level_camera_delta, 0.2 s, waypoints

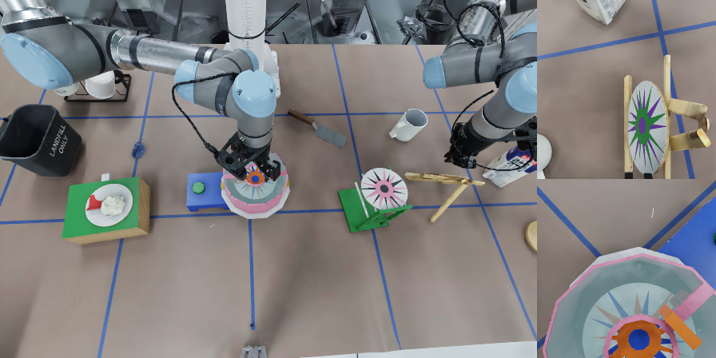R -9 655 326, 0 100 0, -78 0 63, 87. L 543 618 361, 19 98 8, -11 10 -99, 12. Camera 823, 4 91 42, 100 -4 0

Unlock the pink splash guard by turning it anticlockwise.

R498521500500499500500 L500500500500500500501
